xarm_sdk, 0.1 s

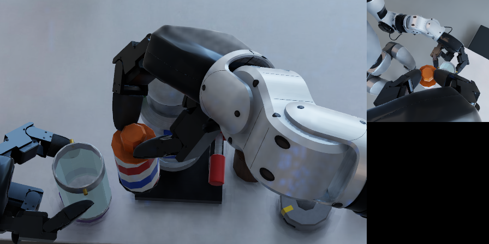R 279 41 305, -33 52 -78, 85 52 -1, 18, tips -13 63 126, -14 90 123, -50 35 57. L 305 114 155, 28 -92 -25, 95 30 -1, 51, tips 9 49 127, 11 110 134, 44 38 56. Camera 4 -1 863, 46 1 -89, 2 -100 0
right.set_servo_cartesian([278.9, 41.0, 305.4, -179.0, -38.4, 121.0])
right.set_gripper_position(162)
right.move_thumb(-13.5, 63.1, 125.6)
right.move_index(-13.6, 90.1, 122.9)
right.move_middle(-50.3, 35.5, 56.8)
left.set_servo_cartesian([304.7, 113.9, 155.5, -177.3, 75.3, 109.9])
left.set_gripper_position(459)
left.move_thumb(9.4, 49.4, 127.2)
left.move_index(10.9, 110.2, 134.5)
left.move_middle(43.9, 37.8, 56.1)

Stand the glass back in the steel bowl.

right.set_servo_cartesian([278.9, 40.9, 305.4, -178.9, -38.4, 120.9])
right.set_gripper_position(0)
right.move_index(-13.7, 90.4, 123.0)
left.set_servo_cartesian([284.6, 66.3, 168.5, -177.7, 75.2, 99.4])
left.set_gripper_position(55)
